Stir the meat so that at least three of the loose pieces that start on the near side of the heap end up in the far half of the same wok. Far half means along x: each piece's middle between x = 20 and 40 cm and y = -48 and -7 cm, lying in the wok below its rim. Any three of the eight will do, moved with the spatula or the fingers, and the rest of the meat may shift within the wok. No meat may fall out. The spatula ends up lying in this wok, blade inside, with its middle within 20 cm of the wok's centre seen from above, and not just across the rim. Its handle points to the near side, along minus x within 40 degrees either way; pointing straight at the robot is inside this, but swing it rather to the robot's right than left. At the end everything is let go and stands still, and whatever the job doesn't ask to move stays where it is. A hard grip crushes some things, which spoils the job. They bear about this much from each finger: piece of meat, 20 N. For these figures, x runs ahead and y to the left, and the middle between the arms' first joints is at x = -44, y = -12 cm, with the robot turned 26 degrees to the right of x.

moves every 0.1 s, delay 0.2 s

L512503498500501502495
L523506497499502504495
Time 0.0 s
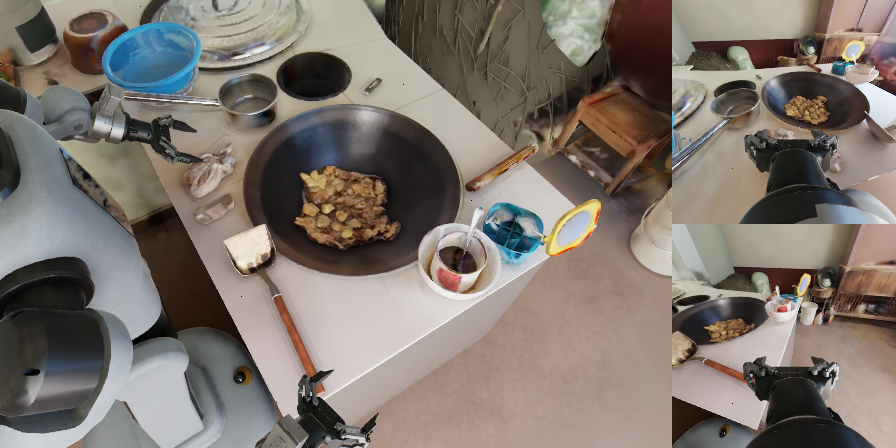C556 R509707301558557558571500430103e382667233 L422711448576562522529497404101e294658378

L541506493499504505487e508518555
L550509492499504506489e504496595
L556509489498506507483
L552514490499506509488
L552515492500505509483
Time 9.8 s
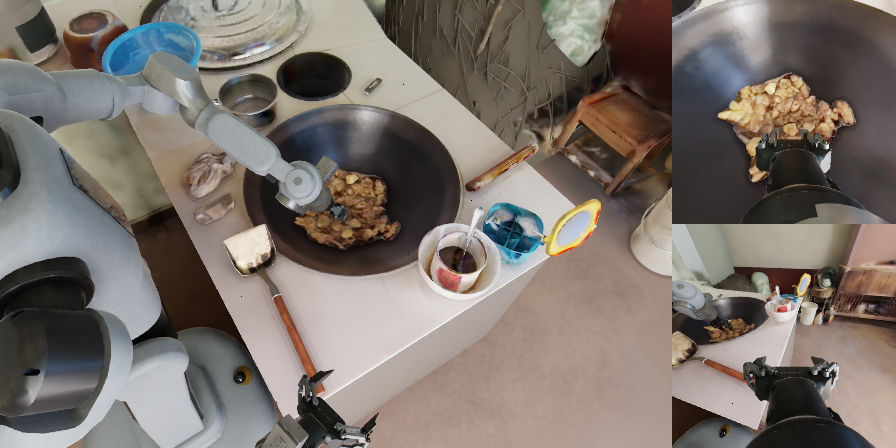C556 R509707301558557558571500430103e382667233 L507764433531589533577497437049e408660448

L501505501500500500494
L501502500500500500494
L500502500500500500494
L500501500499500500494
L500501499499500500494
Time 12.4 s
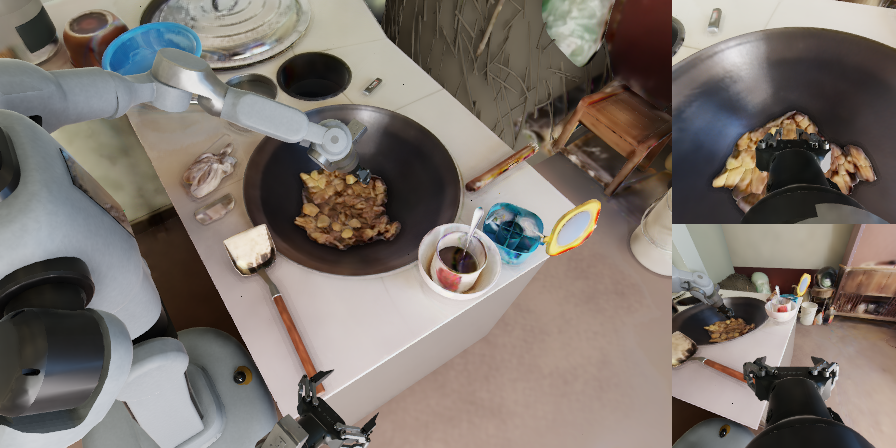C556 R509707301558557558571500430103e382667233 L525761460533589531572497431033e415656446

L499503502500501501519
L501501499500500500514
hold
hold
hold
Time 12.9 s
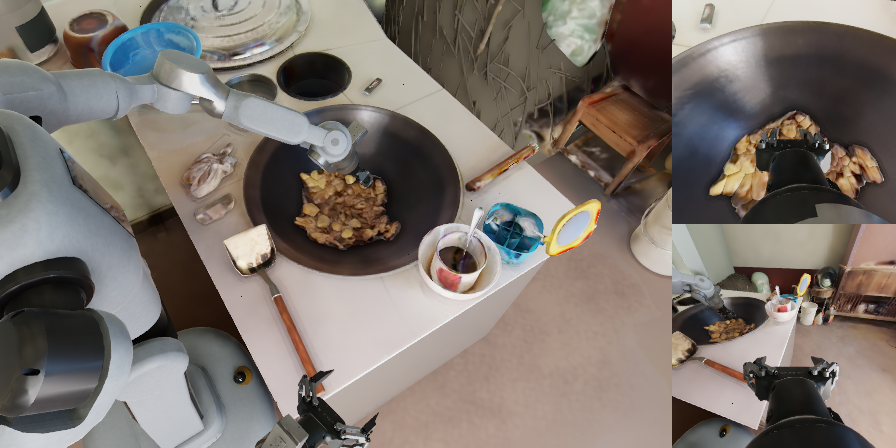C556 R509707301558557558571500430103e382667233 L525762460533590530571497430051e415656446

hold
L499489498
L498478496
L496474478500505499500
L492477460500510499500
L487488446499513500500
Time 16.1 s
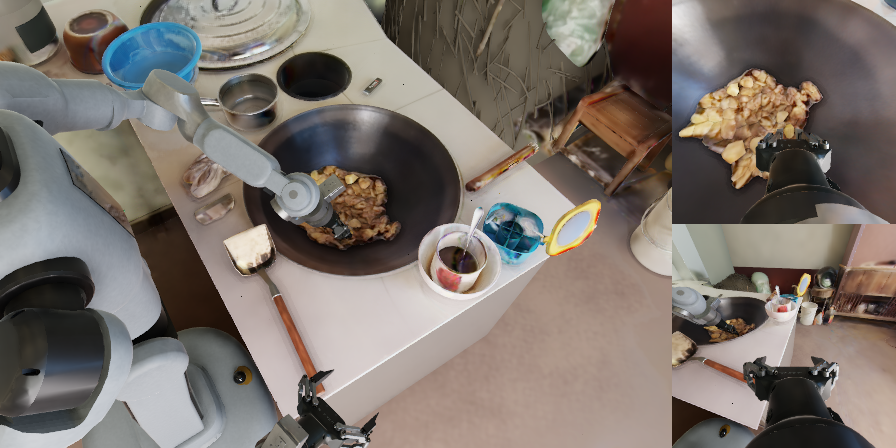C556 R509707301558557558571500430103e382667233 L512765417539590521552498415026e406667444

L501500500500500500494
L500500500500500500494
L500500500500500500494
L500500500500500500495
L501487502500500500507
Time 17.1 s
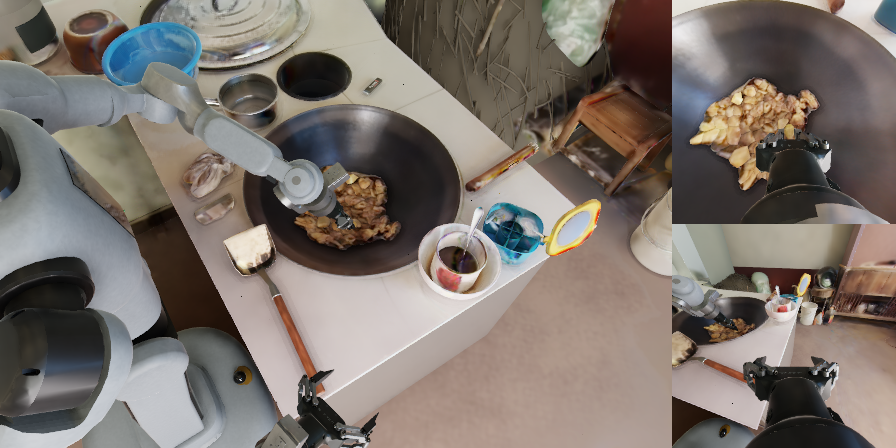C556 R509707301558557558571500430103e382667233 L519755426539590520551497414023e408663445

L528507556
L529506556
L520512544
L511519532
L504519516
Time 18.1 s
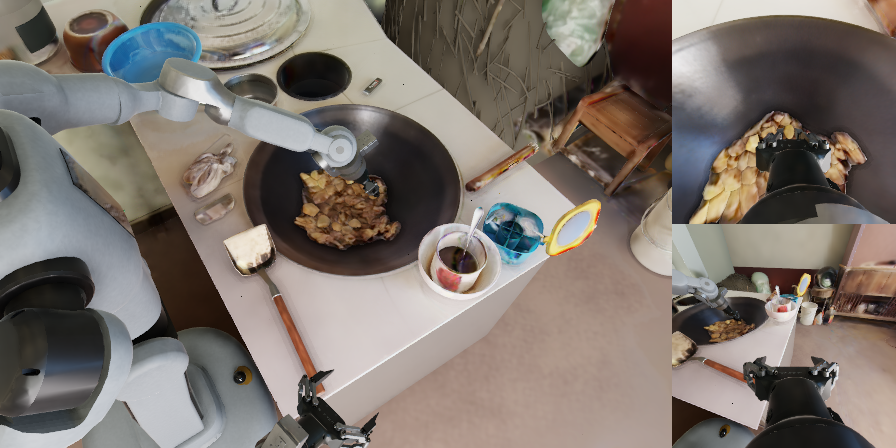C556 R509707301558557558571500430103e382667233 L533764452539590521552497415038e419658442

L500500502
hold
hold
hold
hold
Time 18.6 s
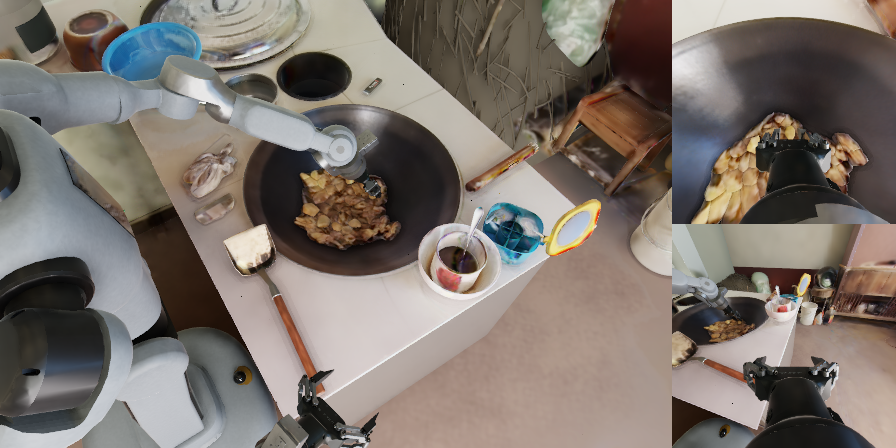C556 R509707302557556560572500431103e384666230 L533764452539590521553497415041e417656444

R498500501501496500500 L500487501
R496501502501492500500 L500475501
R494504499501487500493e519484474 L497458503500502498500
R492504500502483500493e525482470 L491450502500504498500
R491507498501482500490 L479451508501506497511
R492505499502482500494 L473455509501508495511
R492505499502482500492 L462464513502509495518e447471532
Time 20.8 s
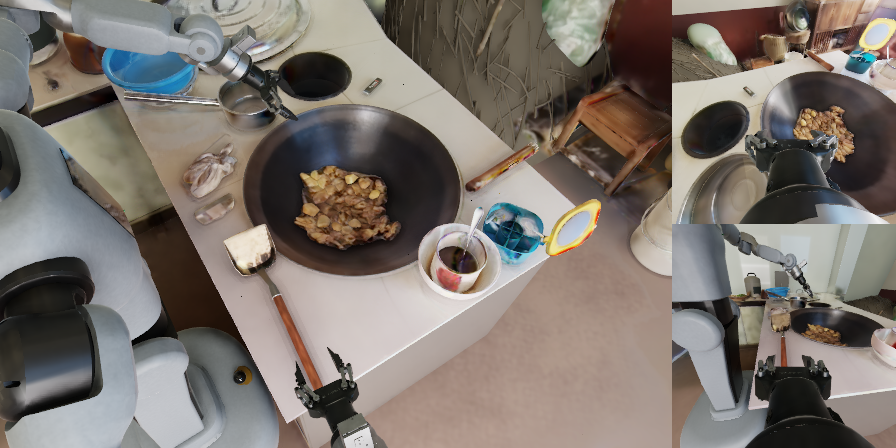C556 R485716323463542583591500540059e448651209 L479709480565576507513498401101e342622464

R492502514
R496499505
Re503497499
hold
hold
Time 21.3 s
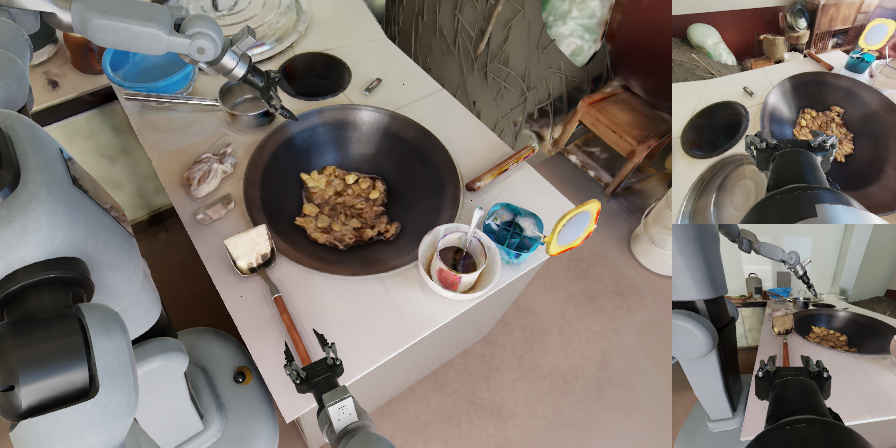C556 R482717328463541583591500541057e449654211 L479709480565576507513498401101e342622464

hold
hold
R494503510500499500495
R488506520499499500495
R481509535500499500487
R476511543501498500489
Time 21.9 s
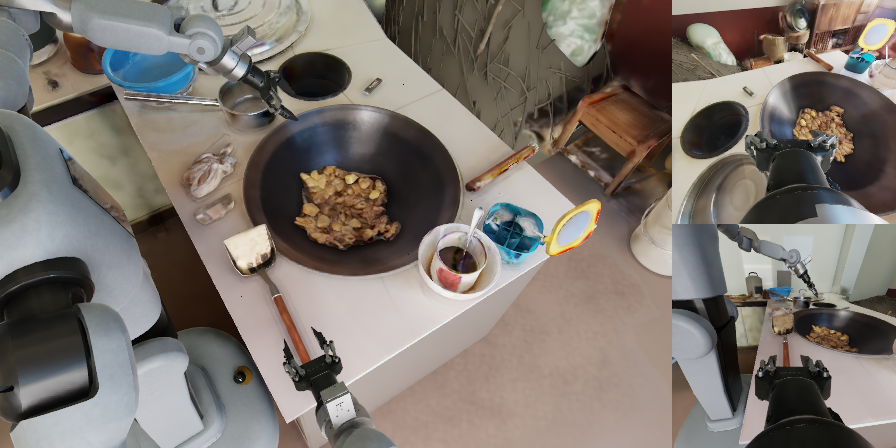C556 R480719332462542582591501541054e450657213 L479709480565576507513498401101e342622464

R476514541501498500488
R482516535501499500493
R489514524501500500495
R494512515
R499510508
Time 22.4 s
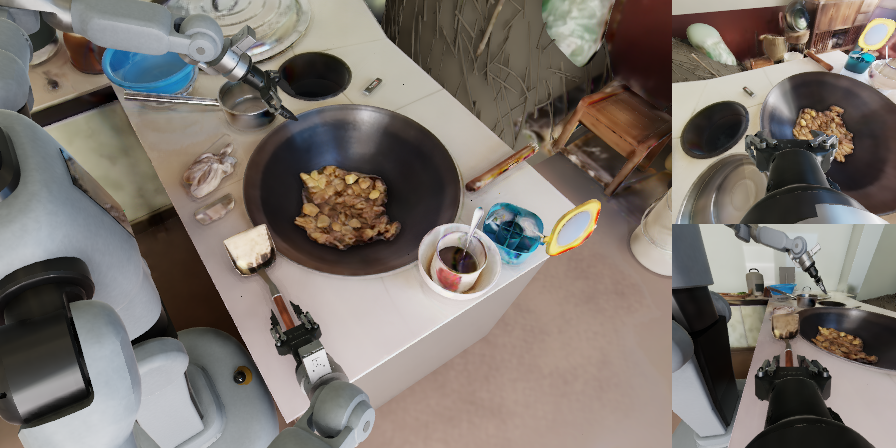C556 R469727350461542582590500543038e450669220 L479709480565576507513498401101e342622464

R499507506
R501504503500500500462
R502501501500500500462
R503500500499500500474
R502501500499500500482
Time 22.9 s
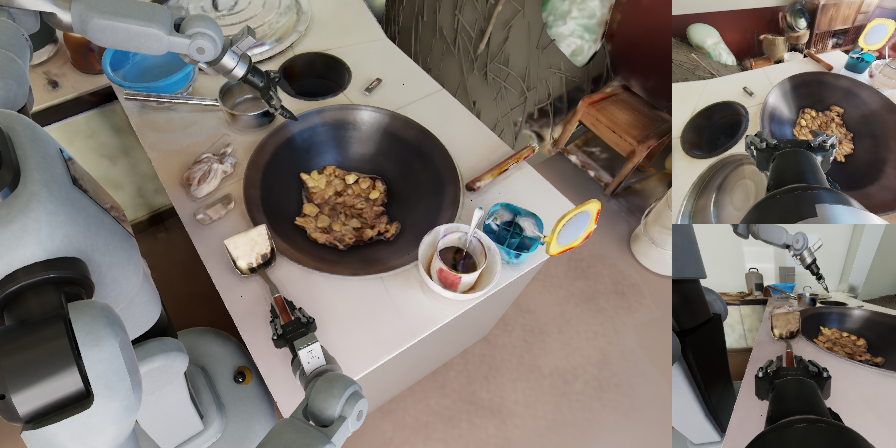C556 R468729352460541582590500543020e449672223 L479709480565576507513498401101e342622464

R502500500500501500482
R502500499500501499482
hold
R505489497500501500490
R510477496499503500490
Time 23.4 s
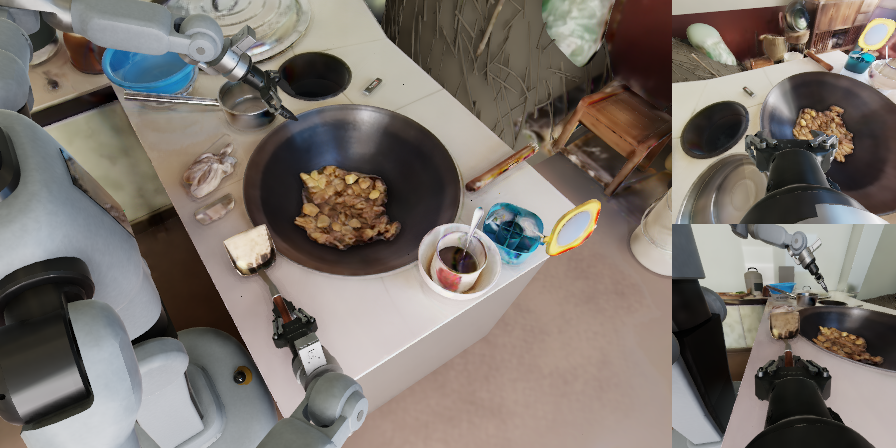C556 R469729352461542582590500543020e450671222 L479709480565576507513498401101e342622464

R519461500499506499490
R523451504498509498490
R525465524496512498490
R523482543494514498490
R519495554494514498490
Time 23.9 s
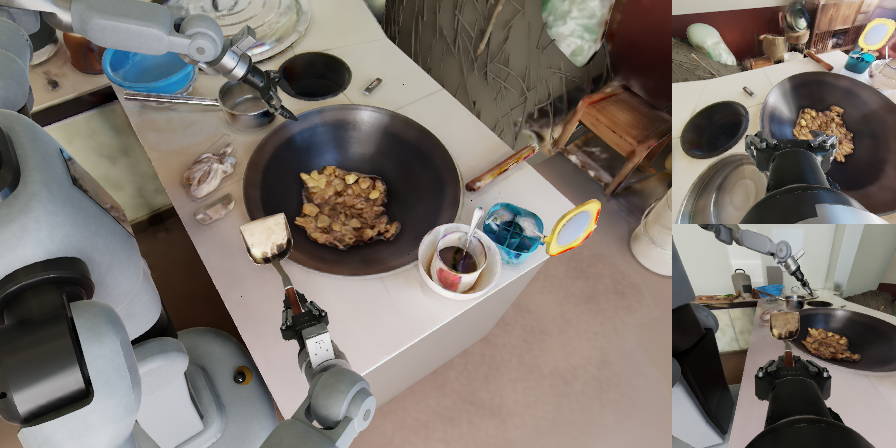C556 R481715356476549584597503526020e453671224 L479709480565576507513498401101e342622464

R516501557494513498490
R515505558494513499490
R516505559494513499490
R517507558494514499490
R519513552491512497490
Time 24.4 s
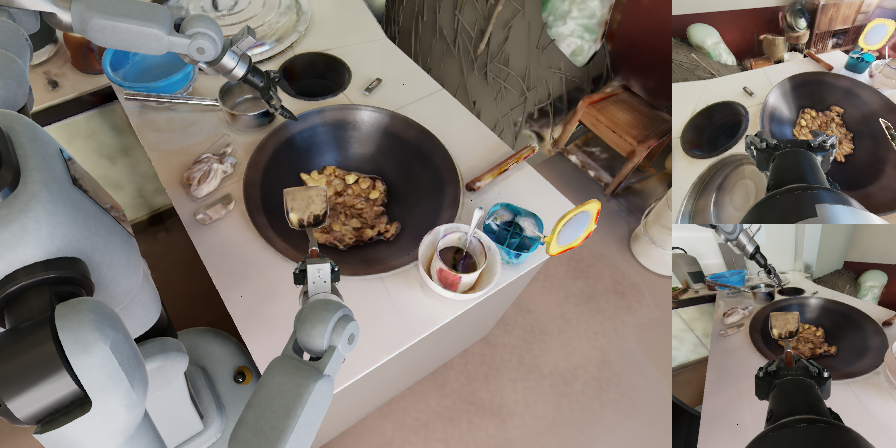C556 R491717385499559580600504498020e468678243 L479709480565576507513498401101e342622464

R520524549489513497490e581459558
R520529548488512497490e558475569
R514537540490510498490
R512543534491509500490
R506544520493507502490e504507540
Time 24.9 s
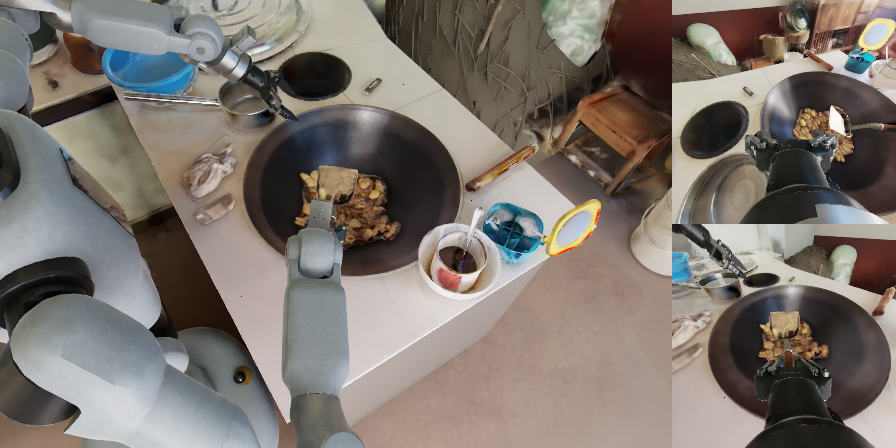C556 R499731408517572567597500476020e494669265 L479709480565576507513498401101e342622464

R506536513495505500490
R506525506496503500490
R501517505e506495514
R501510503499501500490e510489510
R503506502
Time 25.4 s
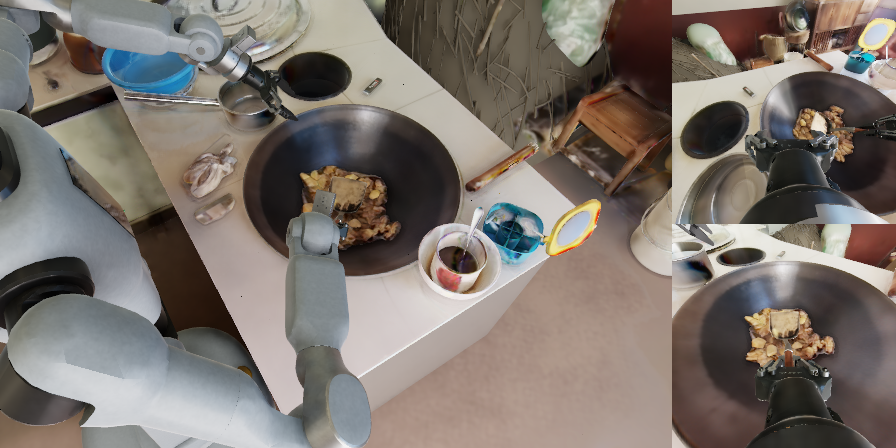C556 R501746413519578560595500470020e496672279 L479709480565576507513498401101e342622464

R502501502
Re503496503
Re503496503
R502499501
R502499501
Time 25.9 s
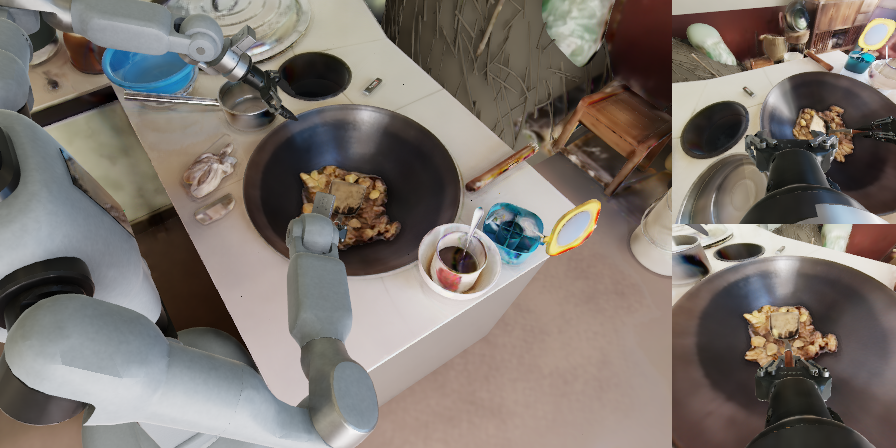C556 R501747413519578560595500470020e498669281 L479709480565576507513498401101e342622464

R502499501
R501498501
hold
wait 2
R500499501500501500534
R500499500500501500534
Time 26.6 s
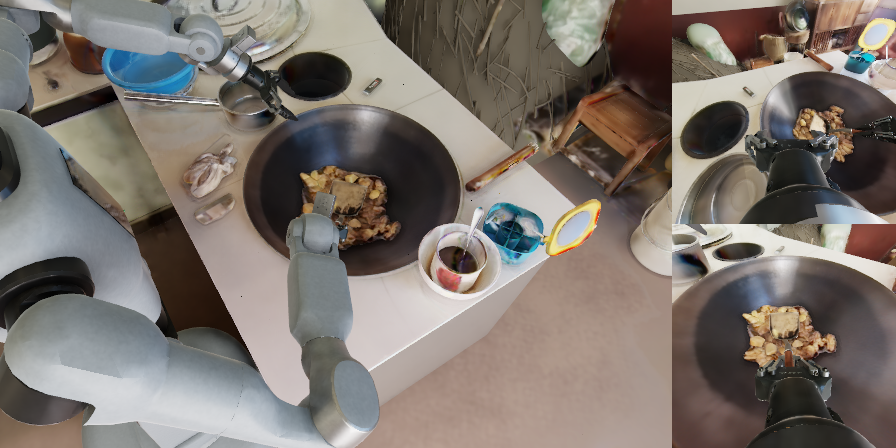C556 R501747413520578560595499469020e499668281 L479709480565576507513498401101e342622464

R498495500500500501529e510485504
R498493498499499501511e514480504
R502483496
R500478494
R496465489500500500516
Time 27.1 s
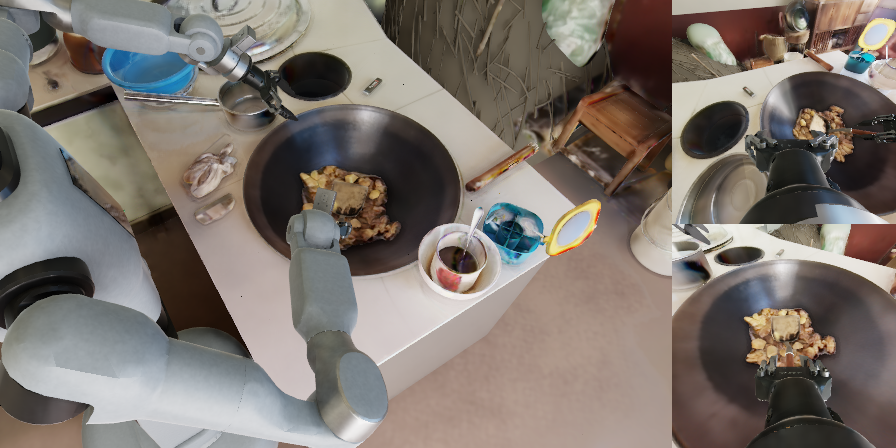C556 R501741413519578559595500469052e503661281 L479709480565576507513498401101e342622464

R496454485500501499516e514471485
R495451480500500499535e516466482
R493453477500499499527
R494466479500499500528
R495474486501499499516
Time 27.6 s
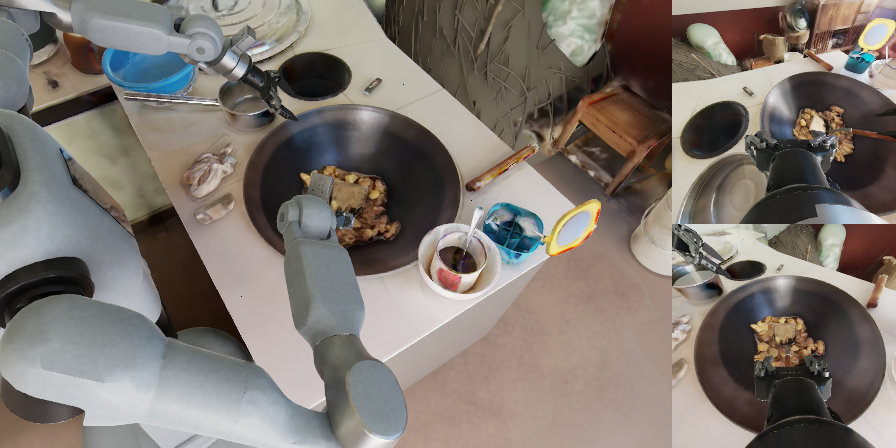C556 R499722405520578559595500468086e507653275 L479709480565576507513498401101e342622464

R498488492500500499509e506482495
R499497497e506485501
R501501498
R500503497
R500503498
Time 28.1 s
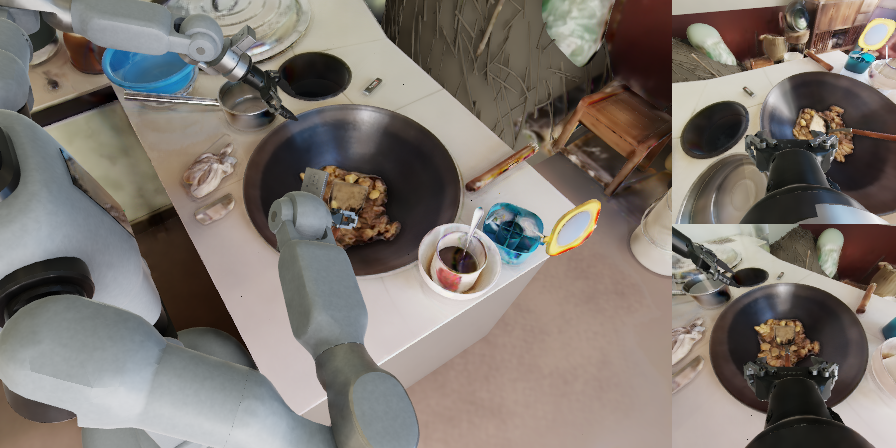C556 R498715402520577560595499469101e509646271 L479709480565576507513498401101e342622464

R500502498
R500502499
hold
hold
hold
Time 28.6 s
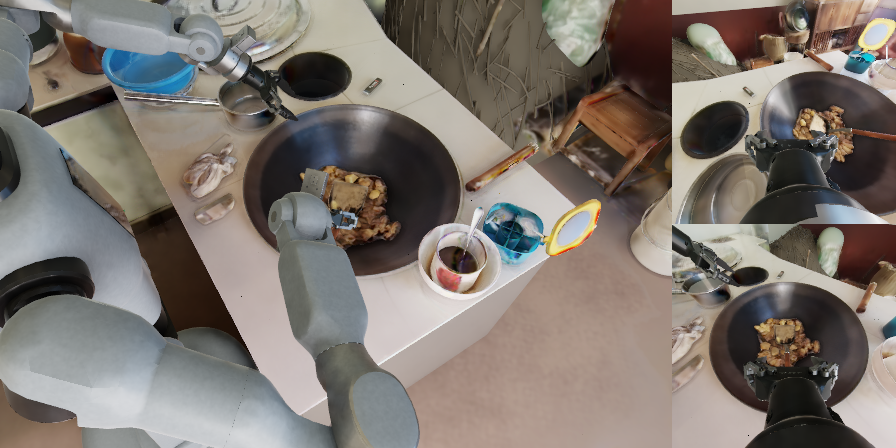C556 R498715402520578560595499469101e509646271 L479709480565576507513498401101e342622464

hold
hold
hold
hold
hold
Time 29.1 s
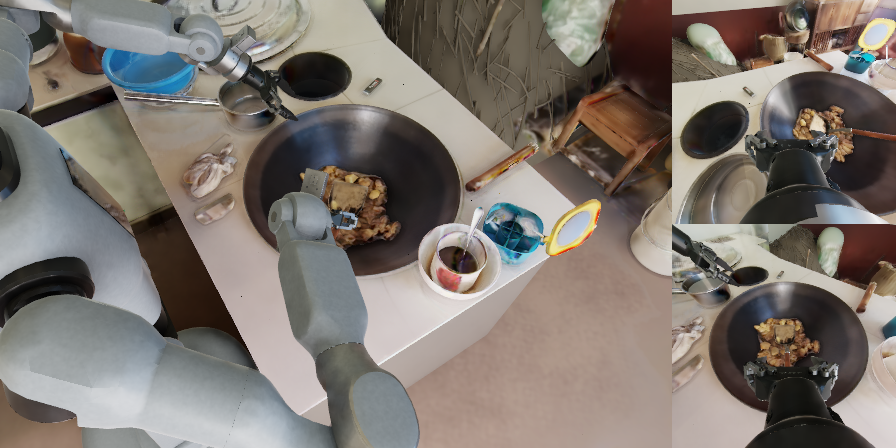C556 R498715402520578560595499469101e509646271 L479709480565576507513498401101e342622464

hold
hold
hold
hold
hold
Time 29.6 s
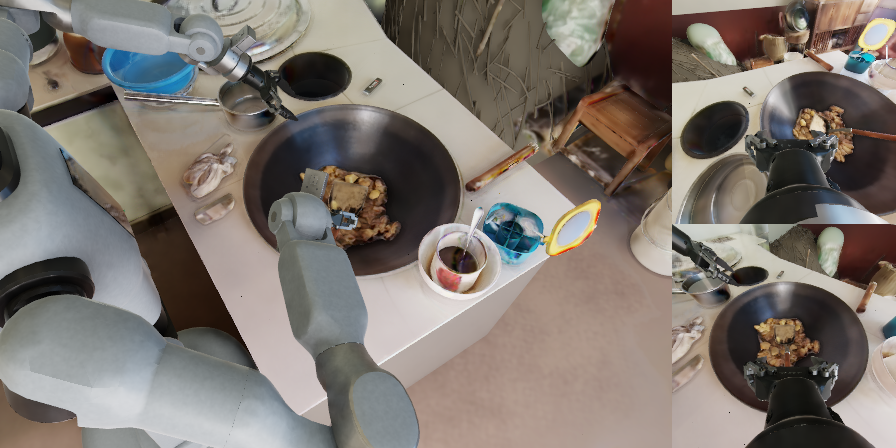C556 R498715402520578560595499469101e509646271 L479709480565576507513498401101e342622464

done
